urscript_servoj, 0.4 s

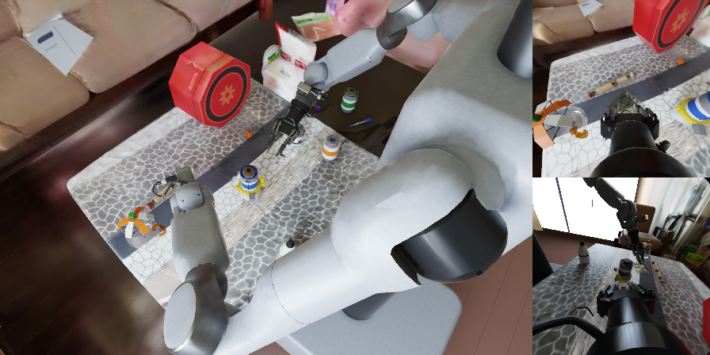R joints -4 50 -81 51 49 44 -46, 452 -124 117, -2 86 -51, 98 12 15, 27. L joints 27 -55 35 -73 -55 31 -5, 568 138 52, 49 -29 -82, -51 -86 0, 46. Camera 28 449 992, 36 -46 -82, -79 -62 0
servoj([-0.0618, 0.8703, -1.4097, 0.8852, 0.8541, 0.7645, -0.8048]) # right
rq_move(176) # right
servoj([0.4799, -0.9567, 0.6072, -1.2690, -0.9597, 0.5343, -0.0929]) # left
rq_move(121) # left

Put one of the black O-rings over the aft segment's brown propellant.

servoj([-0.1266, 0.8860, -1.3218, 0.8067, 1.0347, 0.6691, -0.9739]) # right
rq_move(177) # right
servoj([0.4376, -0.9450, 0.6790, -1.2697, -1.0169, 0.5036, -0.1179]) # left
rq_move(120) # left
